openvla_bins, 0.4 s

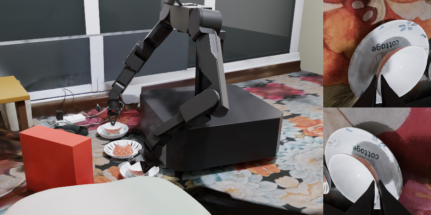R -288 96 2201, -1 100 -6, -7 6 100, 7. L -75 284 1671, -26 78 56, -51 -61 61, 7. Base. Camera 895, 0 -94 -34

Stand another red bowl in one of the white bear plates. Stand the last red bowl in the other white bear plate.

130 131 128 129 126 127 65 129 130 128 127 128 127 66 128 128 128
